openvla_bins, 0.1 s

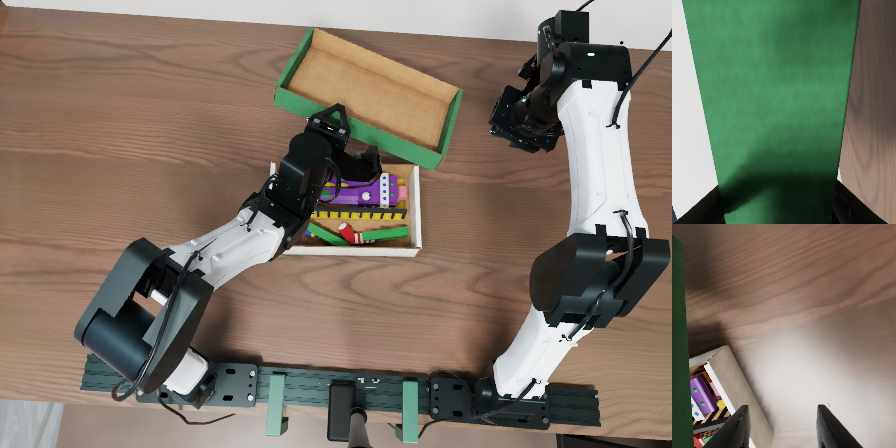R 277 -144 819, -10 15 98, 90 43 3, 31. L -1 -176 830, 30 -77 57, -23 52 82, 42. Camera 925, 1 -31 -95

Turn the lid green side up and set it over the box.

128 128 128 128 128 128 89 128 129 128 119 151 111 100
